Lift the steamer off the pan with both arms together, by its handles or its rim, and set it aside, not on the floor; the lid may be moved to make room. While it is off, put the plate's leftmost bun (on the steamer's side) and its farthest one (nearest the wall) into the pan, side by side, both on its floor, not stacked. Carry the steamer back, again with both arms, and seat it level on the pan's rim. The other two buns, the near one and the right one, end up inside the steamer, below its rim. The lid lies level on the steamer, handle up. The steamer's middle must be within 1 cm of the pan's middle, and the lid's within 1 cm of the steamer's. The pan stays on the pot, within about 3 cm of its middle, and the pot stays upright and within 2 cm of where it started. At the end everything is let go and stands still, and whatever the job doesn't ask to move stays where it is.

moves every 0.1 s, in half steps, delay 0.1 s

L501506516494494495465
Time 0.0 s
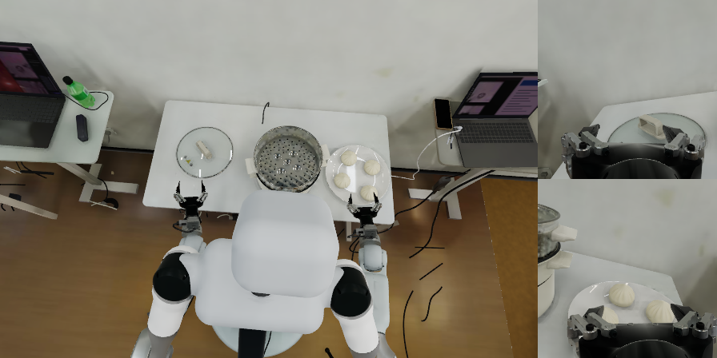C570 R604800346509534594597476500091e582753188 L421799355481521596596525513090e420756198

L503512532487488489465
L510506551485482483475e507554558
L511508561480480482493e507566580
L518506571480482482500
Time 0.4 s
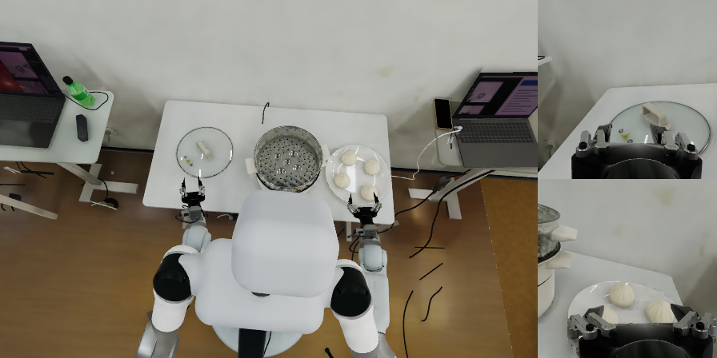C570 R604800346509534594597476500091e582753188 L420804361473534590596519521056e423764205

L514506571482478479500
L514510571480476480500e542570617
L512512571480478480500e537560629
L512508575480480482500
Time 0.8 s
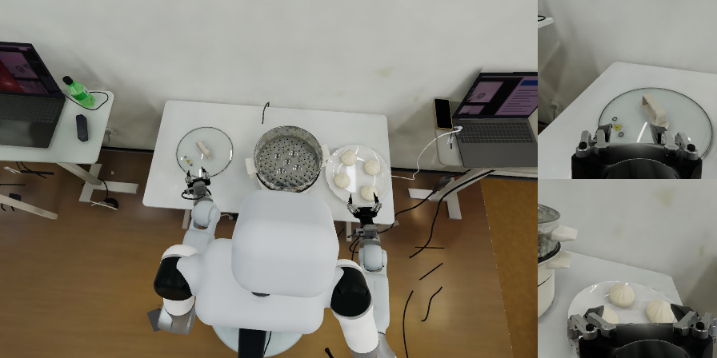C570 R604800346509534594597476500091e582753188 L423808374466553578593510534056e429777227

L512514571478478480500
L508510574479480484500e438504662
L508510572479480484500
L504502548489488491500
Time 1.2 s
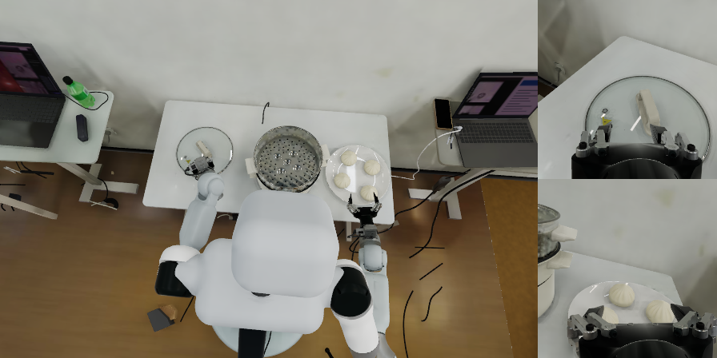C570 R604800346509534594597476500091e582753188 L425812386464570561588503548056e424782255

L506504542491490491500e500492574
L507518536485486487500e505490580
L500506544487486489500
L502504528492492495500
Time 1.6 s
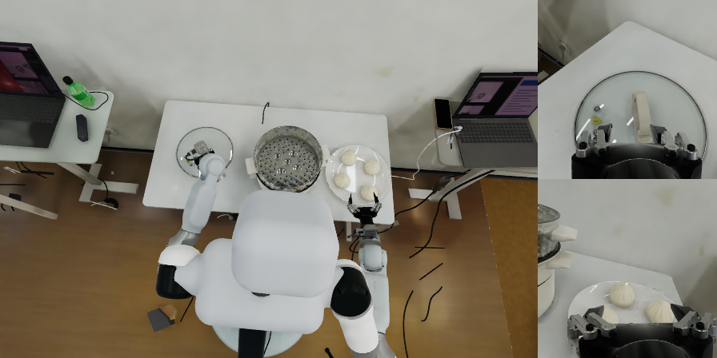C570 R604800346509534594597476500091e582753188 L426814394465578551583501556056e424780272

L502506520494494495500e486484543
L504508520491494493500e472480547
L496502522494494497500
L502502520496494496500
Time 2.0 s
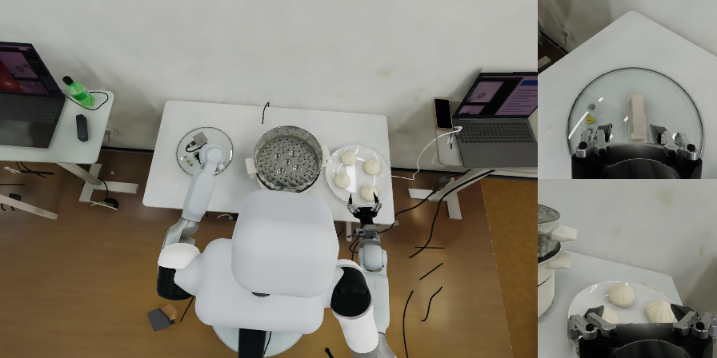C570 R604800346509534594597476500091e582753188 L427815399466583545580501560056e424778282

L503506514494494497500e481482536
L501504516494494495500e469476539
L493502517496494498500
L499504514496496498500
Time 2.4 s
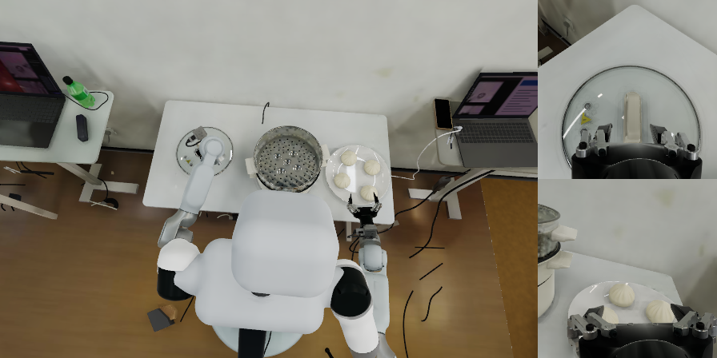C570 R604800346509534594597476500091e582753188 L427816402467586540577500563056e421775288

L503504506e481486518
Le477488510
L494498501
hold
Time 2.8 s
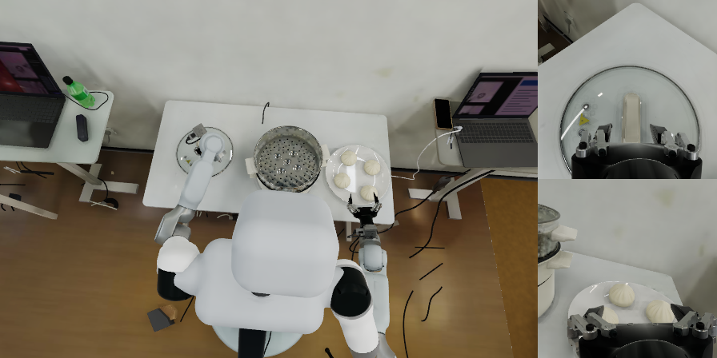C570 R604800346509534594597476500091e582753188 L427816403467586538577501564056e419773291

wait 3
L495518510500502500500
L490536521500504500500
L482548522e463478513
L480548522e459474518
